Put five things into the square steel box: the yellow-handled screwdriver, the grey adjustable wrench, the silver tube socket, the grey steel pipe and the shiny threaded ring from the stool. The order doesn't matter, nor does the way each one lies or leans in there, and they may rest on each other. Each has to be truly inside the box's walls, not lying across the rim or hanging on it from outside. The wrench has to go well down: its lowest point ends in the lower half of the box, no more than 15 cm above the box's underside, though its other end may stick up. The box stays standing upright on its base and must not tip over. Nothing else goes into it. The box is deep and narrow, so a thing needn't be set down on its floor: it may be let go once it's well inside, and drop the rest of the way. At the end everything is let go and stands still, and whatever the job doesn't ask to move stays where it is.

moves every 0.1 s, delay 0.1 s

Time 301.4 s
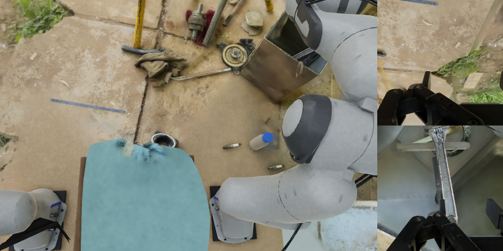C573 R631681390527596507488496599056e579597271 L376663325498588547400498499088e392619175

R484441495500500504532
R484454496499500504529
R484464497499500504520
R485480499499500504512
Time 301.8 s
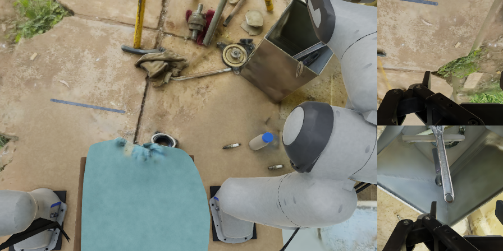C573 R631663389528596508487495599080e578596268 L376663325498588547400498499088e392619175

R486491499498500505500
R486498499498500505500
R486500499498500505500
R487500500498500505500
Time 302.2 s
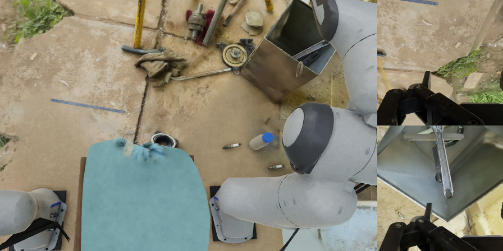C573 R630660389528596509487495599087e578595267 L376663325498588547400498499088e392619175

R487500500498500505500
R489500501499500503500
R493500502
R497501502
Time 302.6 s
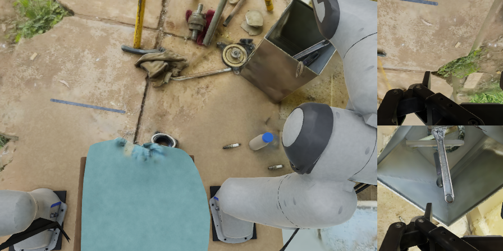C573 R628659388524597507487496599087e578596268 L376663325498588547400498499088e392619175

hold
hold
hold
hold
